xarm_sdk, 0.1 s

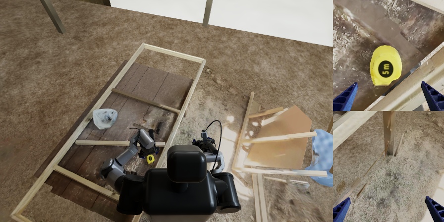R 435 -221 82, 79 12 -60, 15 -99 0, 103. L 296 178 81, -3 -2 -100, 32 -95 1, 89. Camera -121 44 1366, 54 0 -84, -1 -100 -1
right.set_servo_cartesian([435.1, -220.6, 81.8, 179.5, -53.2, 8.9])
right.set_gripper_position(850)
left.set_servo_cartesian([295.9, 178.1, 81.1, 179.3, 2.2, 18.8])
left.set_gripper_position(730)

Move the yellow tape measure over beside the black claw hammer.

left.set_servo_cartesian([291.9, 182.1, 41.7, 179.8, 2.8, 18.4])
left.set_gripper_position(727)
